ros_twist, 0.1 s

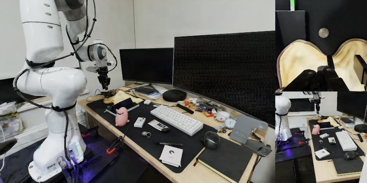R 447 251 152, 0 0 -100, 15 99 0, 33. Camera -214 -557 488, 75 56 -35, 59 -81 -4

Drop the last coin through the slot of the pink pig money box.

twist: {linear: {x: -0.012, y: -0.045, z: -0.003}, angular: {x: 0.00, y: 0.00, z: 0.00}}
gripper: {position: 0.033}
